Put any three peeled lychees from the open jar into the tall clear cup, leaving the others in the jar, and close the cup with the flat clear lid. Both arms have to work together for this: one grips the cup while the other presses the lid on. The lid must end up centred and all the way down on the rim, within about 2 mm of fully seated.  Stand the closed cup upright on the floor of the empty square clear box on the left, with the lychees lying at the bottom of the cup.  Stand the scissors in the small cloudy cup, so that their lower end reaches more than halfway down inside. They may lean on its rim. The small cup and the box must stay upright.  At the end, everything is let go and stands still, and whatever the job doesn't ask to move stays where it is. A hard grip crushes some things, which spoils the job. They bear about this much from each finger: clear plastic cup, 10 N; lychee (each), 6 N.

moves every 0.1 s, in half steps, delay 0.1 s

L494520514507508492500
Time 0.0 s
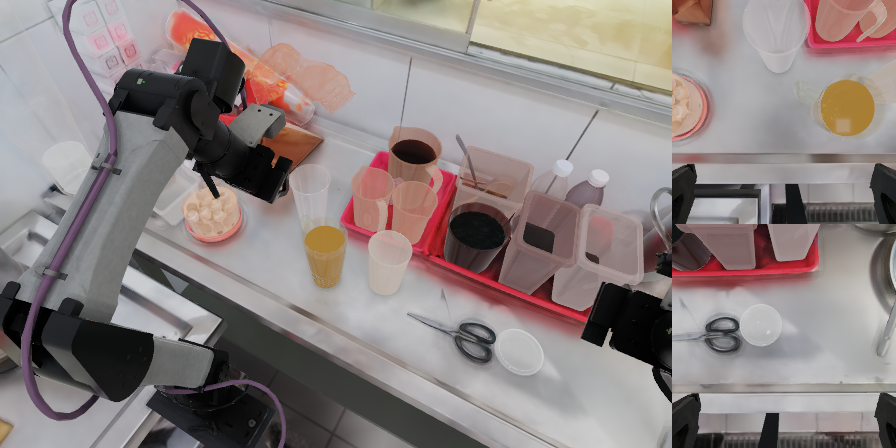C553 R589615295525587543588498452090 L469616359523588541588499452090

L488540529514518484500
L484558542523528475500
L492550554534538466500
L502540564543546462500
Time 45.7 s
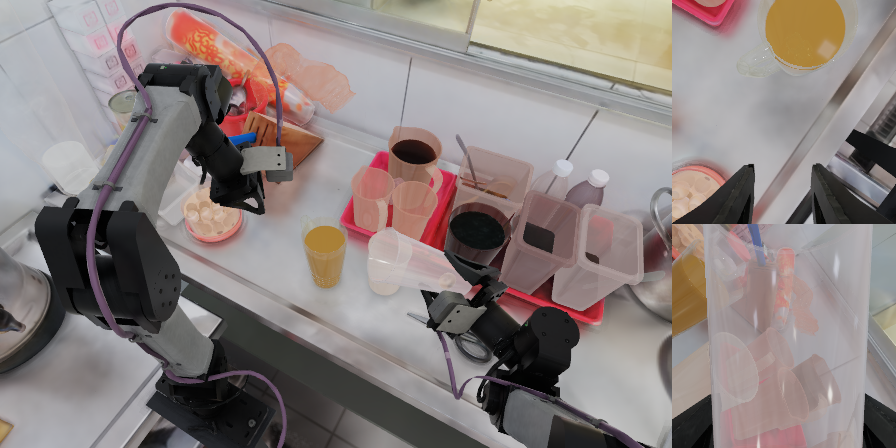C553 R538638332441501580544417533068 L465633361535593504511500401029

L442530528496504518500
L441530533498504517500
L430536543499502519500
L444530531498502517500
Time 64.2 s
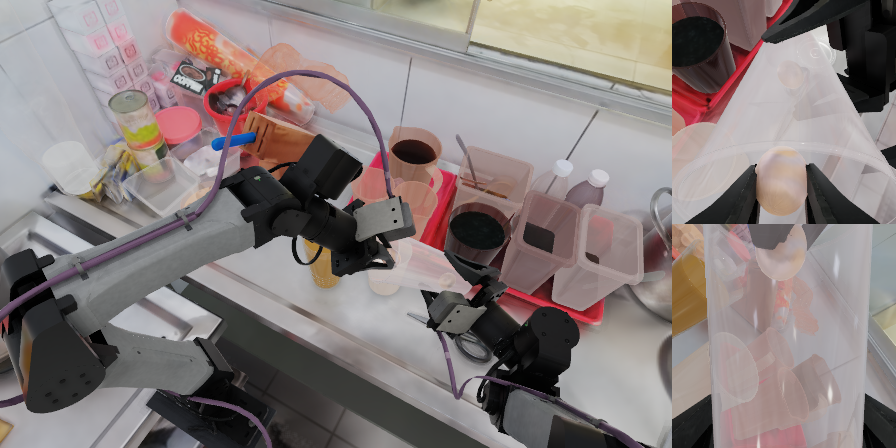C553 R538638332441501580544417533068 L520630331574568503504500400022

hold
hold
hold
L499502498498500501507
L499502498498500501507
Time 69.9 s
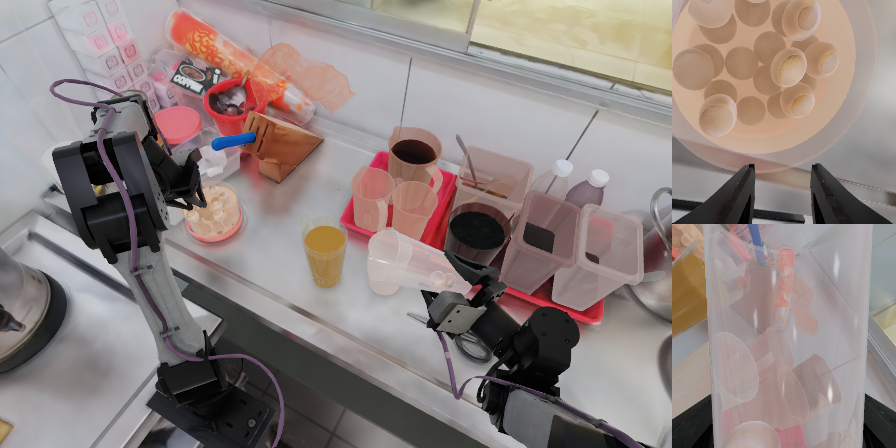C553 R538638332441501580544417533068 L425665387529596506596471499028

L505518518493496504500
L505516518493496504500
L508516516493496504500
L507516514492498502500
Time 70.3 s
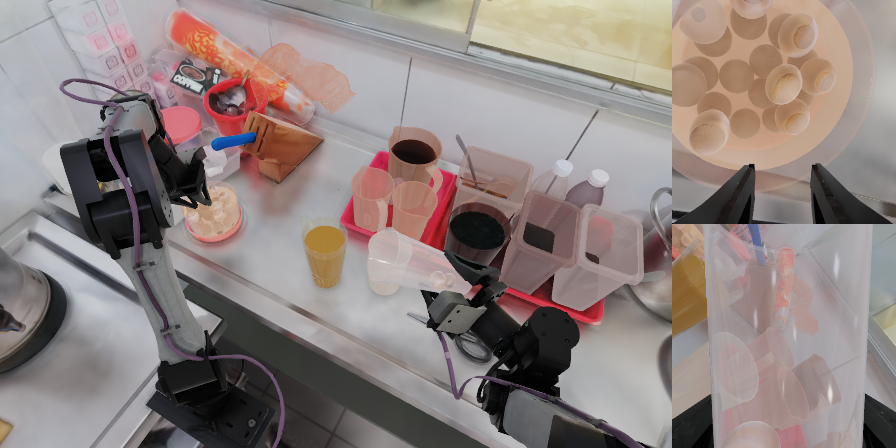C553 R538638332441501580544417533068 L426666389528596506596472501028

L503516510494498501500
L498514505494498501500
L498512501494500501500
L498510501
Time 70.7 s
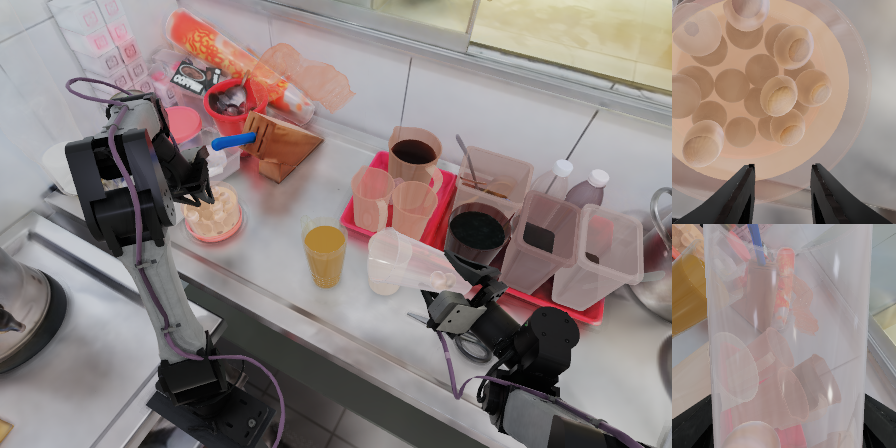C553 R538638332441501580544417533068 L427666390528596505596472502028

L498510501
L498512501
L499510498494500501500
L500506496
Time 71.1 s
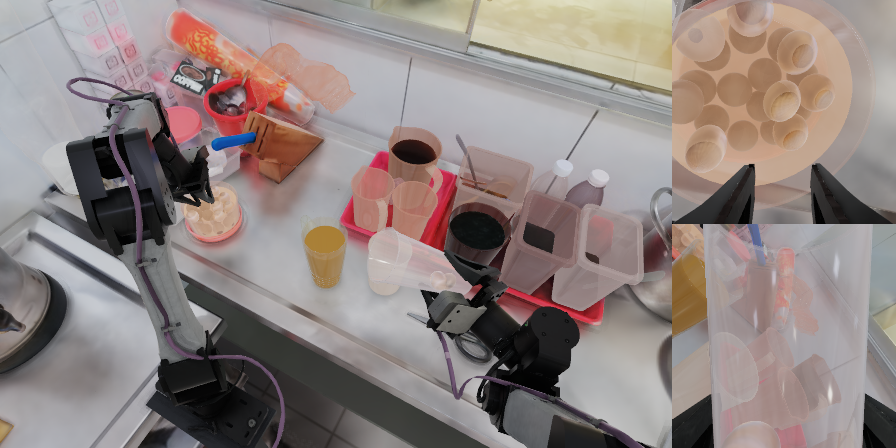C553 R538638332441501580544417533068 L427667391528596505596472503028

L502500495
hold
hold
hold
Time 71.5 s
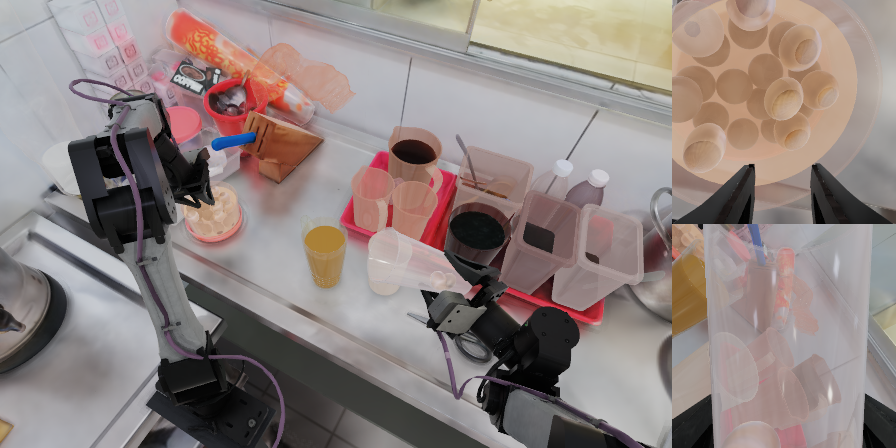C553 R538638332441501580544417533068 L427668390527596503596473503028

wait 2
L507512501
L515524499
L517534498
L514538497
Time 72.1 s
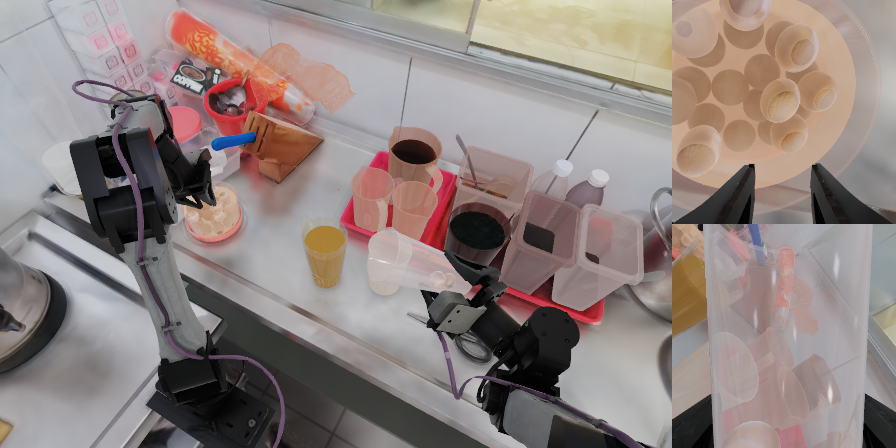C553 R538638332441501580544417533068 L429670390528596502596472503028

L508532503
L505530506
L505530506
L506530503
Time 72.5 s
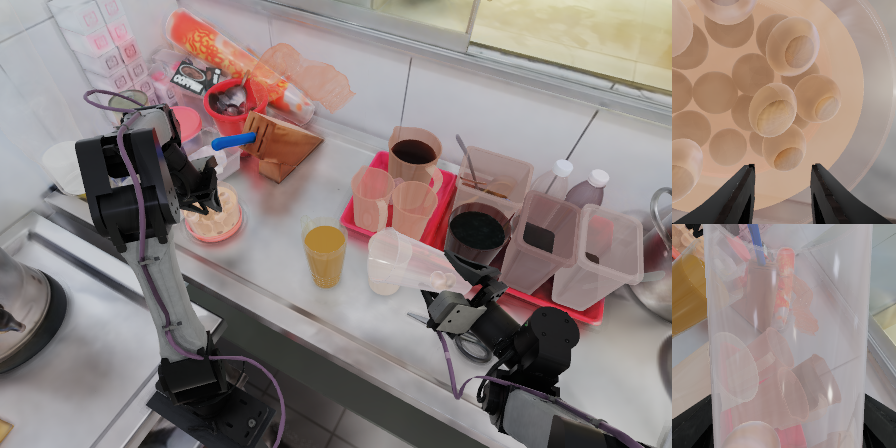C553 R538638332441501580544417533068 L430674390527596502596473503028

L505528502
L504530500
L506532499
L506534499
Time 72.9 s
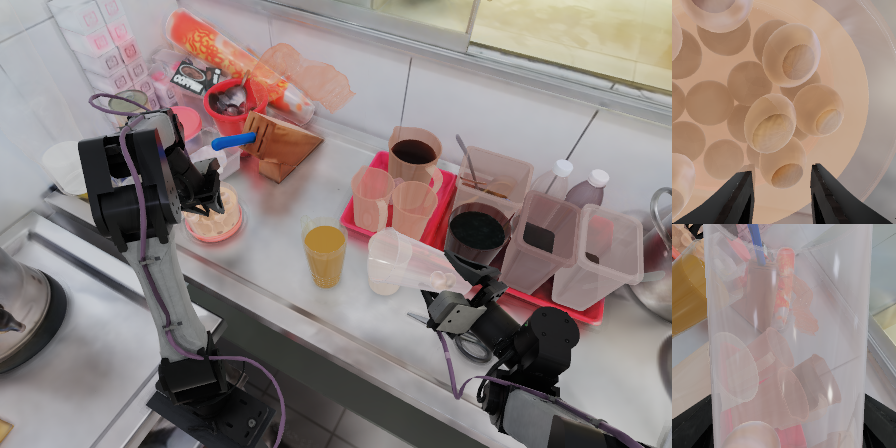C553 R538638332441501580544417533068 L431676391527596503596473503028

L505528497
L504522498
L501516497
L501514497
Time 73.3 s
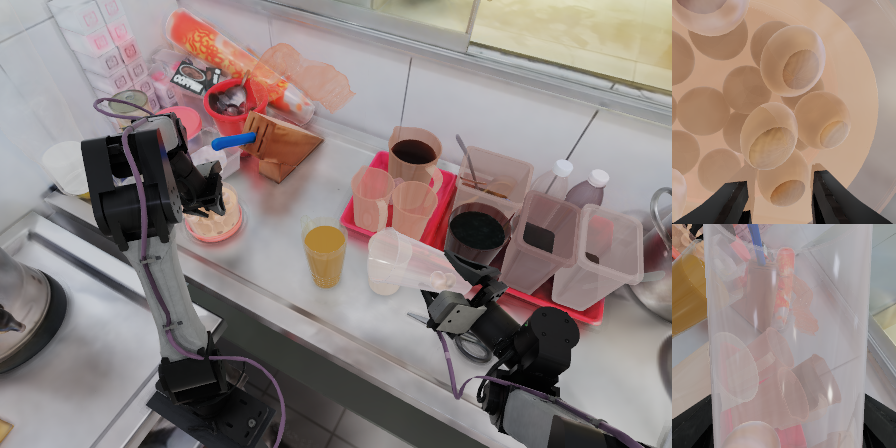C553 R538638332441501580544417533068 L431678391527596503596473503028

L502514495
L502514495
L502512495
L502508499
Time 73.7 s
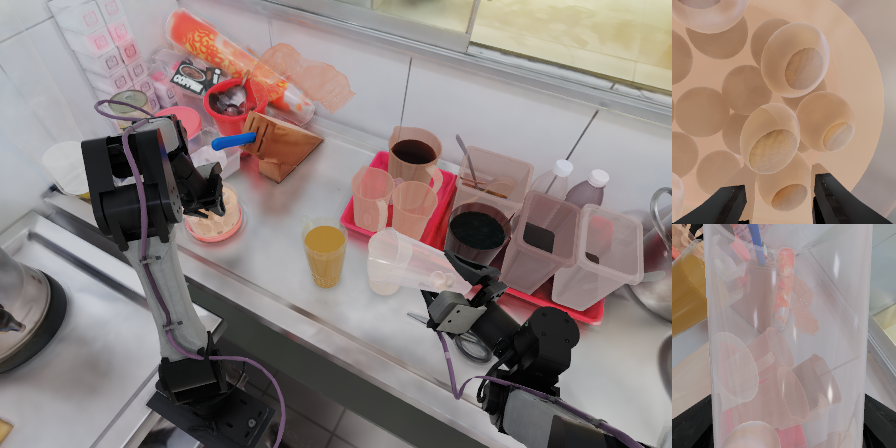C553 R538638332441501580544417533068 L431679390527596503596473503028

hold
hold
hold
hold
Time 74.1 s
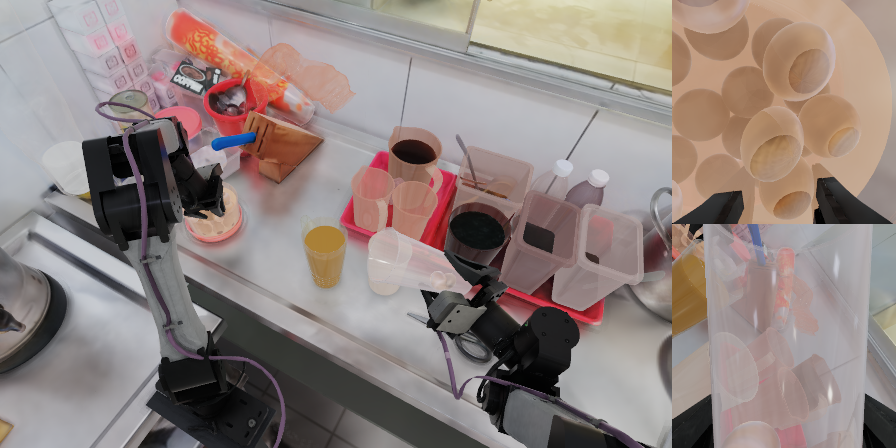C553 R538638332441501580544417533068 L431680391527596503596473503028

hold
L502500499500500500492
L502500499500500500492
L500500500500500500495
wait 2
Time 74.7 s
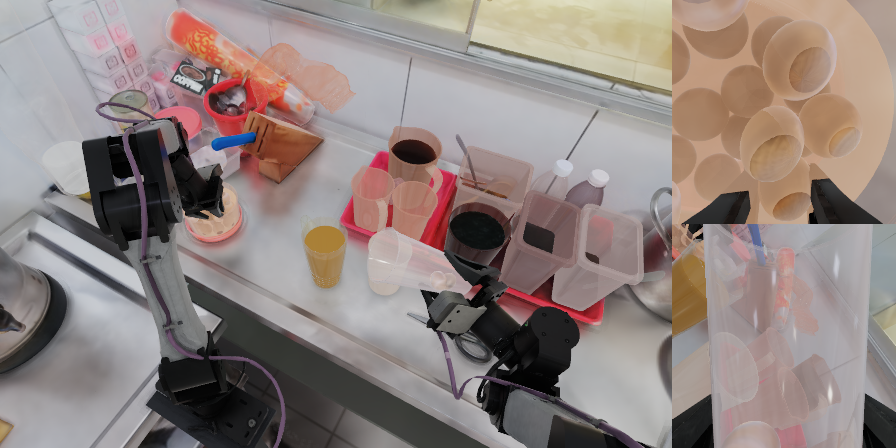C553 R538638332441501580544417533068 L431680390527596503596473503023

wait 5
L496482500
L490464498
L485444497
L479426499
L477416499
L472410494
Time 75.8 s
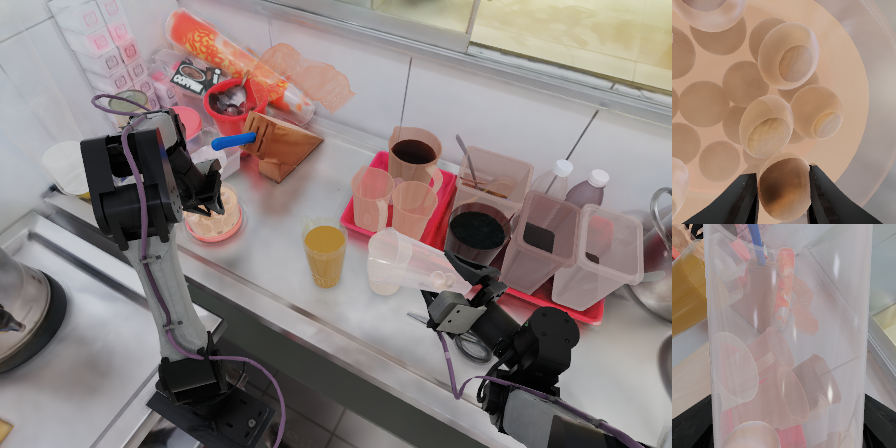C553 R538638332441501580544417533068 L431675391527596502596473503023

L478428491
L486448489
L494466489
L494470492
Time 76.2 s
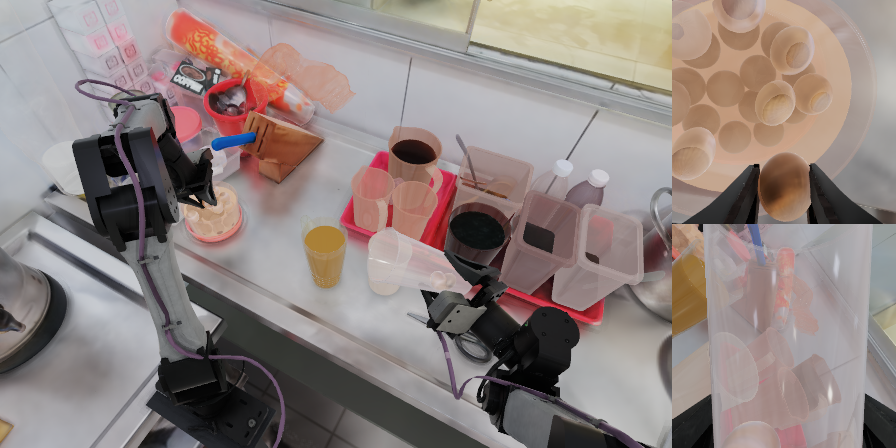C553 R538638332441501580544417533068 L429669390528596501596472504023

L492470497505502502500
L493470499505502502500
L492470502508502503500
L493474504508500503500
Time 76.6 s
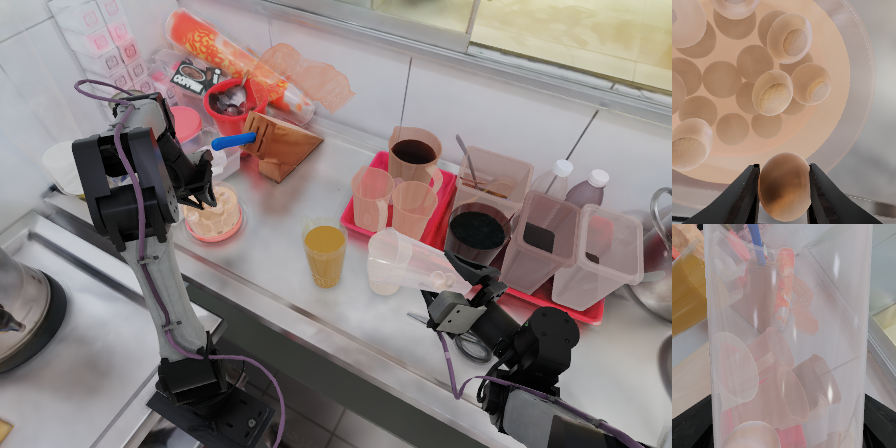C553 R538638332441501580544417533068 L429668390528596500596472503023

L495482503
L498494501
L498504501
L500506500
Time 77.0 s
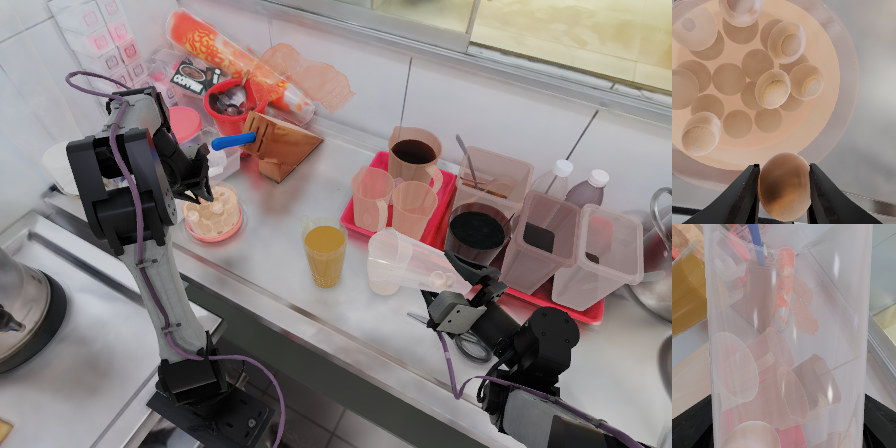C553 R538638332441501580544417533068 L428664390527596503596473502023

L500506500
L500506500
L500506500
L500506500
L500506500
L500506500
L500506500
L500506500
L500506500
L500506500
L500506500
L501506497
L501504497
L494490476501506497500
L488472455504510495500
L487448428511518494500
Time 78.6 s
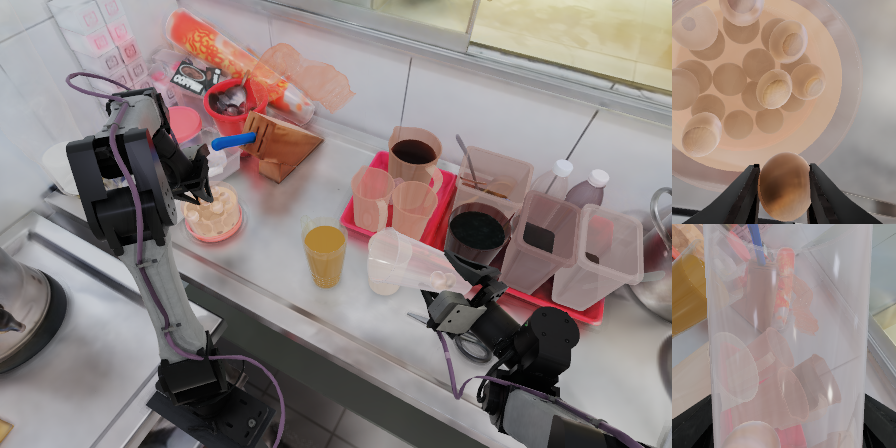C553 R538638332441501580544417533068 L427665389527596502596472502023

L494416415519524493500
L528406424523530492500
L559416440522532491500
L578434450519534488500
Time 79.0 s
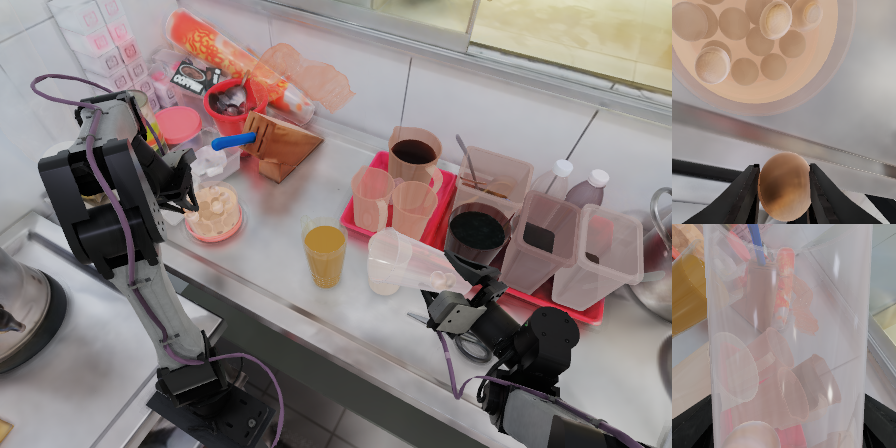C553 R538638332441501580544417533068 L426654376529595508596472491023

L567456465512526489500
L569458469514526488500
L574454468514524488500
L584446463517528489500
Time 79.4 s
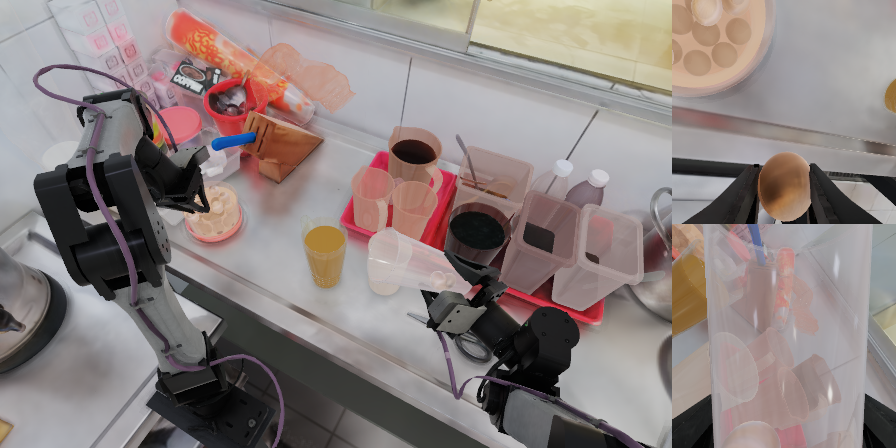C553 R538638332441501580544417533068 L434650372533594508593470479023

L572450469517522489500
L571450468517522489500
L575454466516524487500
L585450460516528487500
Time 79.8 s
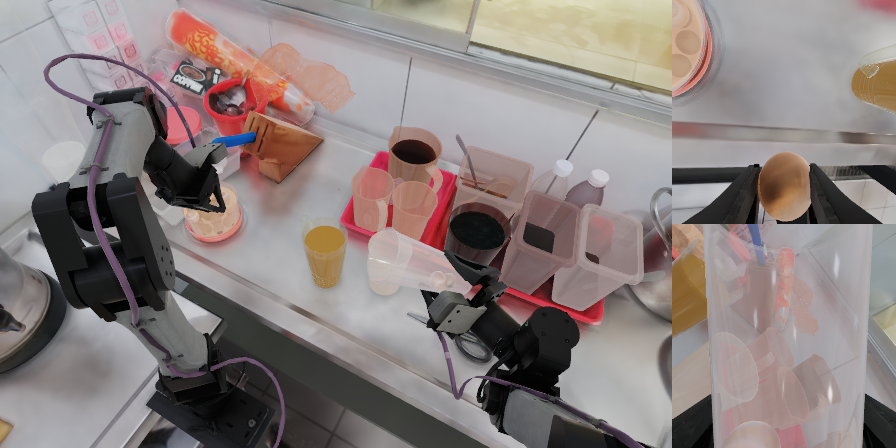C553 R538638332441501580544417533068 L445643367537592512589469465023

L573456467514524488500
L571456463516524487500
L573458462516526487500
L581456456518530486500
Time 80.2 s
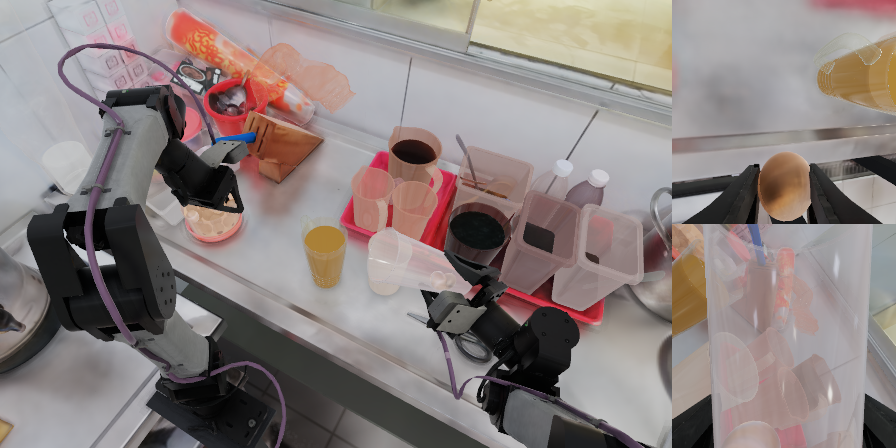C553 R538638332441501580544417533068 L454639363541590513583469454023

L589450454521534484500
L588452452523534484500
L576458456521532484500
L576460456521534484500
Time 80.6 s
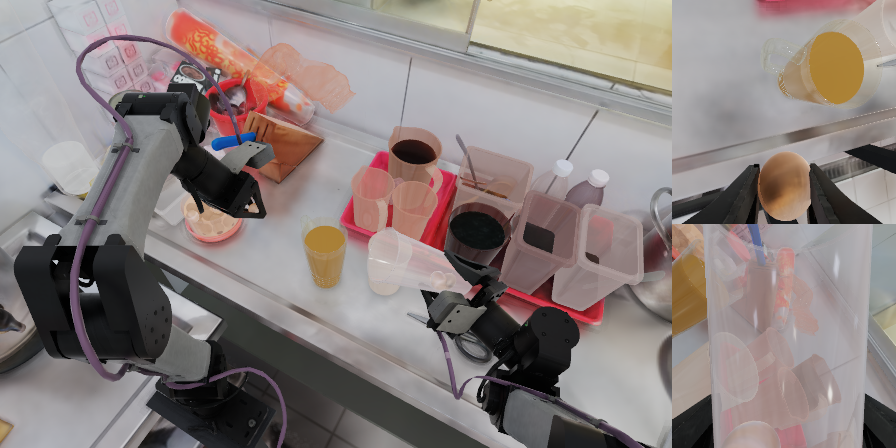C553 R538638332441501580544417533068 L468632355548587513572470437023

L577460458525536483500
L569466464523532484500
L571464463525534483500
L574462464527536482500
